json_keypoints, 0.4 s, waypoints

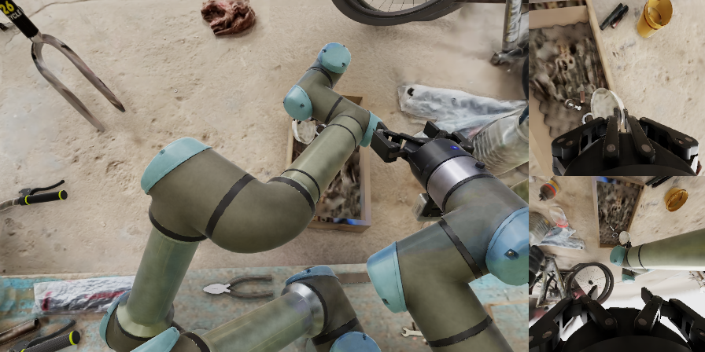R 402 -252 618, 83 2 -56, 1 100 6, 88. L 680 -138 212, 9 16 -98, 41 89 19, 13. Camera 102 27 1140, 38 -4 -92, -6 -100 3
{"right": {"points": [302.2, -255.0, 684.5, 401.2, -305.9, 614.5, 402.7, -198.6, 621.2]}, "left": {"points": [668.5, -157.5, 329.9, 686.5, -123.4, 215.1, 673.0, -152.9, 208.9]}}

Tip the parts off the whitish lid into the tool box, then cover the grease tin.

{"right": {"points": [302.2, -255.0, 684.5, 401.1, -306.0, 614.5, 402.7, -198.7, 621.2]}, "left": {"points": [635.1, 35.9, 292.6, 621.1, -5.7, 180.5, 613.4, -22.1, 189.3]}}
